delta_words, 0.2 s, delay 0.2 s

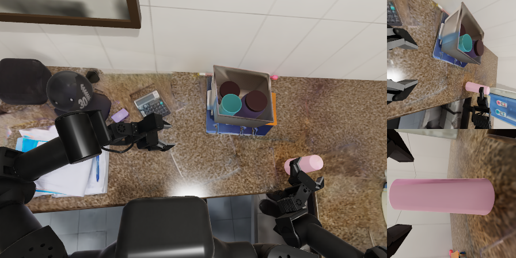R 575 842 103, 67 26 70, -72 0 69, 105. L -3 750 189, 75 64 16, 21 0 -98, 60. Camera 992, 10 96 28, 99 -11 0

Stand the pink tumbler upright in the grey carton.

R right 9 down 3 away 12 tipaway 0 open 1 L right 0 tipaway 0 close 1
